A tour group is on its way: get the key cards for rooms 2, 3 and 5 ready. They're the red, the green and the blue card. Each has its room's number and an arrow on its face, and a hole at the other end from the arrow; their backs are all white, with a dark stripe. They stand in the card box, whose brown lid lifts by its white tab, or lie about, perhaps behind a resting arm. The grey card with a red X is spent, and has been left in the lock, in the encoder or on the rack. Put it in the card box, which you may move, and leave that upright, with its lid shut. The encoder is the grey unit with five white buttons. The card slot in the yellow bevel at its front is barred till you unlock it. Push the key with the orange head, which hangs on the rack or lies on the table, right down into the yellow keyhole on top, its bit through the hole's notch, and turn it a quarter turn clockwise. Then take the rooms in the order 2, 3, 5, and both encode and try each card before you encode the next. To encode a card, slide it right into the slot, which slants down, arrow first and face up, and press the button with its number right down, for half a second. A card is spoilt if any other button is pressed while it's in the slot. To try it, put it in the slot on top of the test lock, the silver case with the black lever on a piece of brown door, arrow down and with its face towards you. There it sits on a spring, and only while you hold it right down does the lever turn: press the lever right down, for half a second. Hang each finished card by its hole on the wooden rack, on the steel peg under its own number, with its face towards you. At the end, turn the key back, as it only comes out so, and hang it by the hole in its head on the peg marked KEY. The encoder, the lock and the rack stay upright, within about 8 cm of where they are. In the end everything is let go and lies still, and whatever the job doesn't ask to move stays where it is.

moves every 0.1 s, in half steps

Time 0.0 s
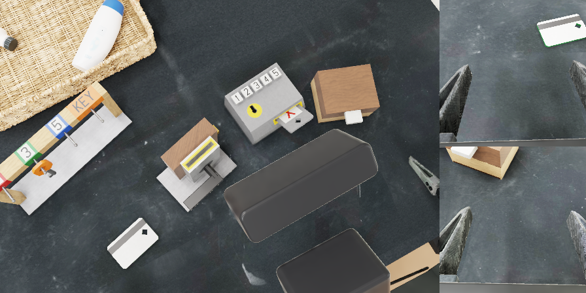C578 R590683290457547577587499549094 L449683211459549577588498548094

R494490519495504497500 L491486520498502499500
R489478540491508495500 L481468538497502498500
R478484556483508493500 L473468556493504496460
R465498558475504495500 L468472565493504496460
R461508561471504495500 L469480568491504495460
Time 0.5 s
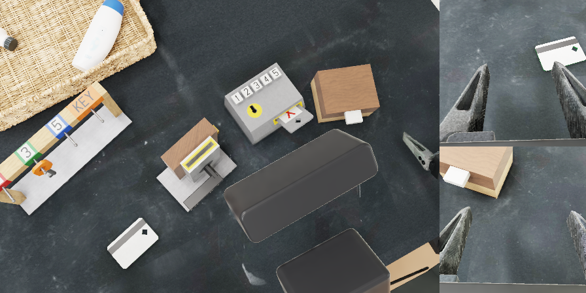C578 R585679300462555574590502544094 L444676221461551577588497547055

R474510538480502495500 L480490544493504496469
R477514542484506496460 L479494546496502500482
R466514552488508498460 L472492558499504502494
R453516563487504499460 L465492570
R467518539488500498460 L471500543
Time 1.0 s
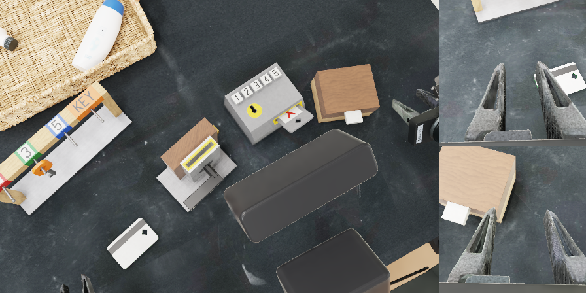C578 R578680312466563570592504540041 L438674234463552577589497545032

R486512517494508494460 L476506546498502499500
R491502504501512498467 L473504561
R480496498502506501483 L466508573502502501500
R488498498 L480510548
R492504486500502500500 L481518547499504502500
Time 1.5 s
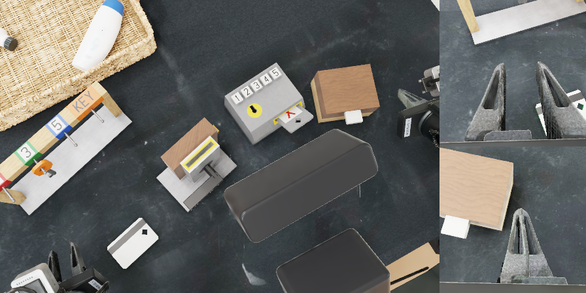C578 R576680314475563574595502531000 L433675246464551578590497543032

R499508477500510500500 L478516561504504505500
R493512467497506501500 L474520575505502503500
R493510476 L485522547
R491516472 L487520548502502501500
R493520467499502502500 L484516562508502507500
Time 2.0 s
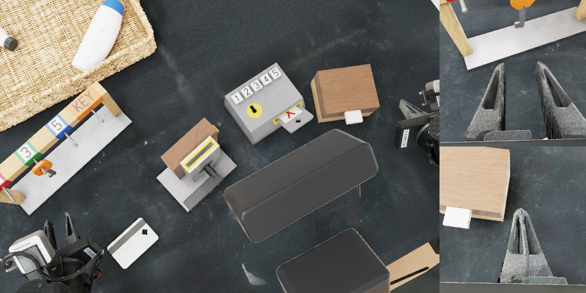C578 R577682308480562576597502524000 L429678259464545582591497542032

R487528454 L480522576508500507500
R488520468 L489526549
R472524464499492497500 L488516542502502501500
R462530458503496502500 L485504547505500503500
R454536451504488497500 L484498549506500506500
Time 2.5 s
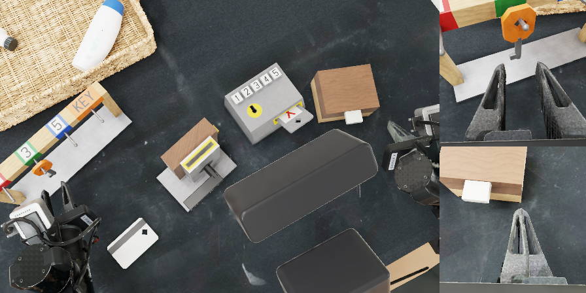C578 R572687299477560576597506524000 L425681271463541583591498542032

R457540467502496492500 L492504527
R460540482503502490500 L496500511
R464538491502506492500 L498496503
R474534493502506492500 L498494503
R481526494503504495500 L498496503
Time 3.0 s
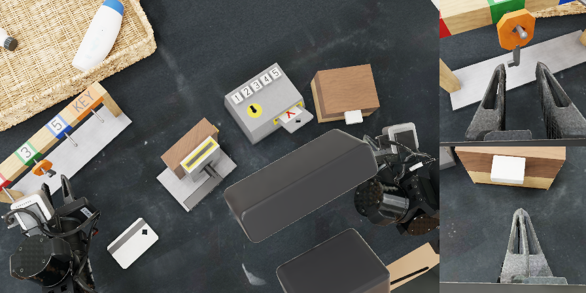C578 R563694296481559578598503521000 L425682273463541583591498542032

R486516497 L498496503
R491512504502504497500 L499496502
R495512509502506497500 L499496502
R494512510501508498500
R492510509501508498500
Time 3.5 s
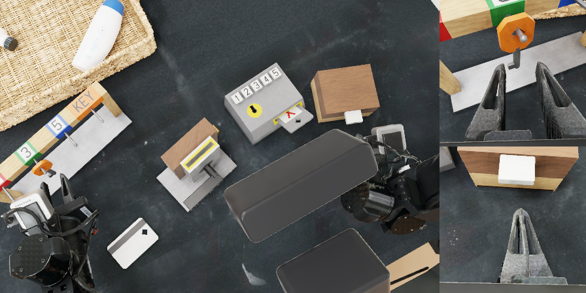C578 R561696297486558580599500517000 L425681274462540583591499542032

R491510511503506499500
R490510510503506499500
R499508506
R500506500
hold
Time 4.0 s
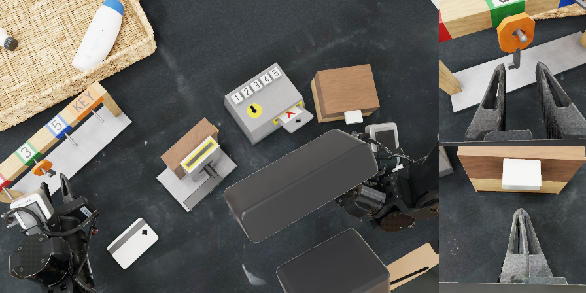C578 R560697299489557581599499514000 L425681274462540583591499542032

hold
hold
hold
R505504507498502499500
R511506513499502497500
R508506518
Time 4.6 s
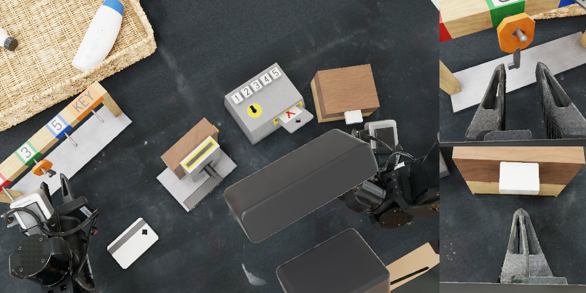C578 R560698300490557581599499513000 L425681274462540583591499542032

R501504519
R494502519499500502500
R489500519500500504500
R493492517501502507500
R497486514502502505500
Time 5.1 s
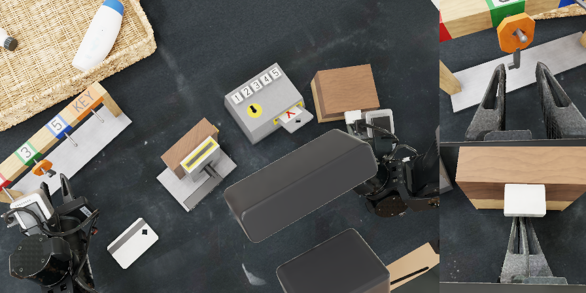C578 R558698304488557581599501513000 L425681274462540583591499542032

R495472513501502507500
R491462511501502510500
R492458509501502510500
R495460509501502507500
R497462510
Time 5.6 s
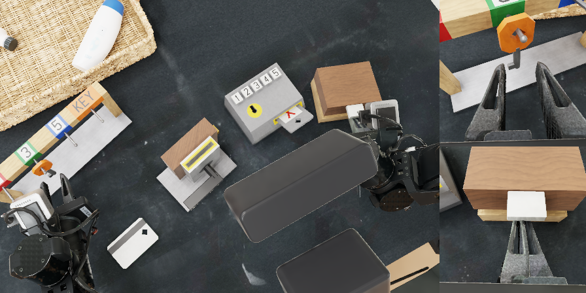C578 R557691306487557581599503513000 L425681274462540583591499542032

R497462510
R500460516500504504500
R503458523501504503500
R503458527500502500500
R504462525500498496500
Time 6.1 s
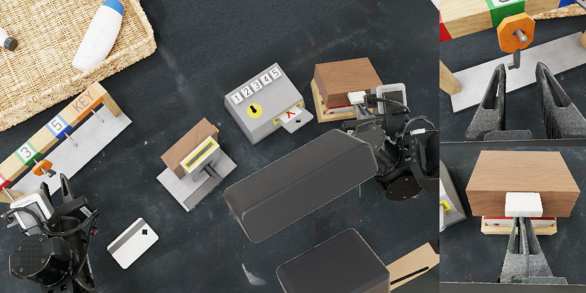C578 R557683310488558581599501514000 L425681274462540583591499542032

R500456541
R496448557
R495452571502504505500
R493462574503504504500
R499478547503506502500
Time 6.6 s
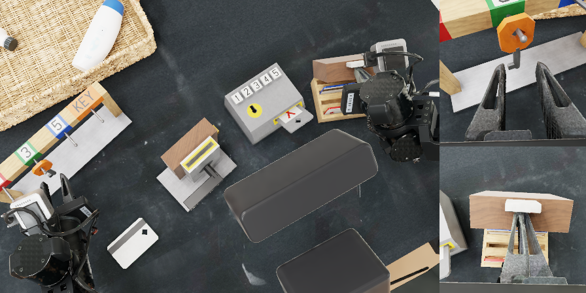C578 R556674323488558580599500515000 L425681274462540583591499542032

R497490546
R493498549
R496498553
R499500531
R498504524
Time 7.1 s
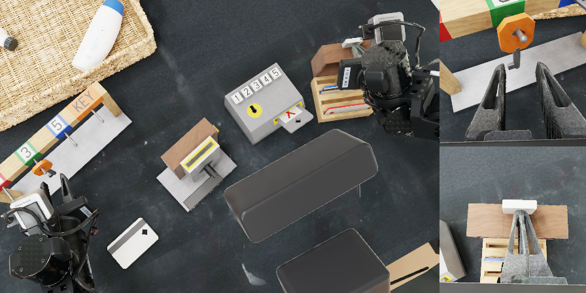C578 R555674333489558581599501514000 L425681274462540583591499542032

R495506525
R497508526
R499506522
R499506518
R497504517
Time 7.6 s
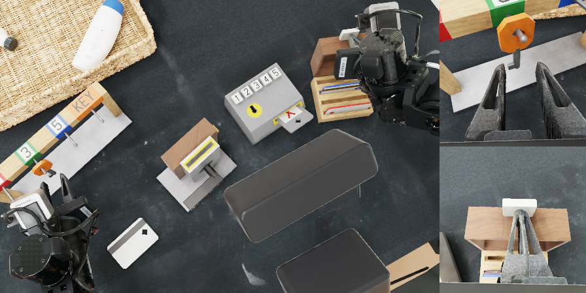C578 R554675338489558581599501513000 L425681274462540583591499542032

R497504517
R497504517
R499504513
R499502506
hold
